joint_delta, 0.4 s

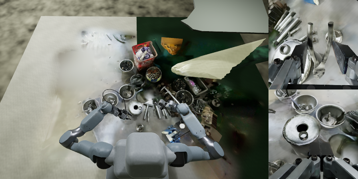R joints -59 25 15 111 36 -25 -45, 433 -166 390, 35 71 -61, 90 -44 1, 0. L joints 35 -29 15 -113 -8 -5 68, 309 72 346, -13 -67 -73, -81 50 -31, 39. Camera 60 46 1557, 41 -1 -91, -1 -100 1

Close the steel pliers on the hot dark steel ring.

R680599371415416515368500 L485405471597369602472461
